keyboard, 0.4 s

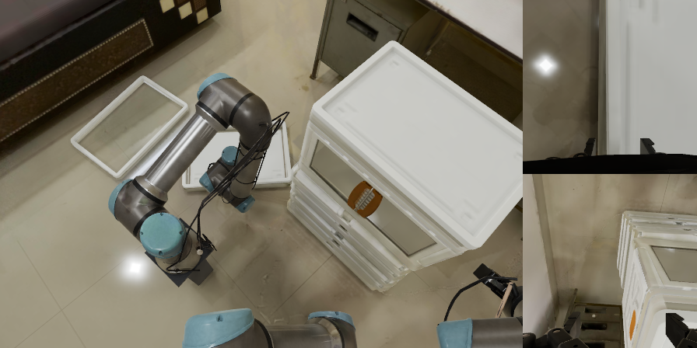R 488 735 83, 33 87 36, -74 0 67, 87. L -116 1491 650, -1 99 11, -6 -11 99, 50. Camera 1572, 0 91 41, 100 0 0

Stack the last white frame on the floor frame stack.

L> f3 x1
